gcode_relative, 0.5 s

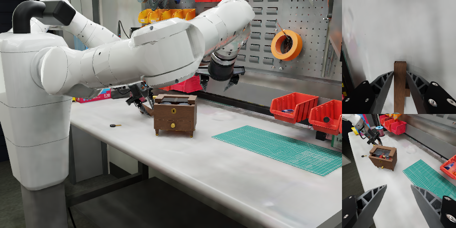R 454 -263 221, 42 52 -74, 78 -63 0, 57. L 604 234 26, 42 -11 -90, -86 25 -44, 27. Camera -434 -978 471, 67 69 -28, 72 -70 0

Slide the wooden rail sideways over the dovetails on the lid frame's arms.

T1 G91 G1 X0.0 Y0.0 Z0.0 A0.0 B0.0 C0.0 S56.8
T2 G91 G1 X0.6 Y0.2 Z26.7 A0.0 B0.0 C0.0 S0.0
